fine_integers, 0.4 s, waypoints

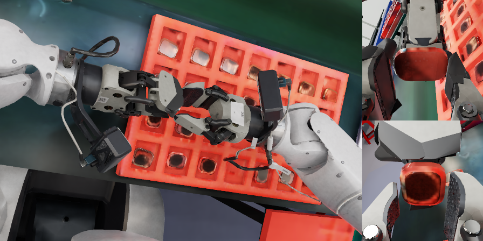R 280 6 141, -1 100 0, 86 1 -51, 35. L 279 25 143, 1 -100 0, -50 0 -87, 35. Camera 254 252 709, 1 -41 -91, 22 -89 40
28024,596,14068,-14104,-8167,-8029,3537,27881,2470,14270,5238,-19313,19269,3522

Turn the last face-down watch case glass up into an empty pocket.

28090,573,14151,-14125,-8110,-8006,1586,27877,2447,14276,5244,-19306,19266,2226
